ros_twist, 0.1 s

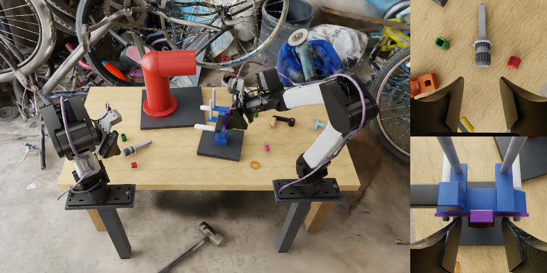R 246 -98 547, 21 84 -50, 97 -24 0, 57. L 194 311 478, 45 -62 -64, -81 -59 0, 51. Camera -578 26 1402, 66 -3 -75, -4 -100 0

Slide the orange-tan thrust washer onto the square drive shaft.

right_twist: {linear: {x: 0.000, y: 0.000, z: 0.000}, angular: {x: 0.00, y: 0.00, z: 0.00}}
right_gripper: {position: 0.057}
left_twist: {linear: {x: 0.000, y: -0.003, z: -0.001}, angular: {x: 0.00, y: 0.00, z: 0.00}}
left_gripper: {position: 0.052}
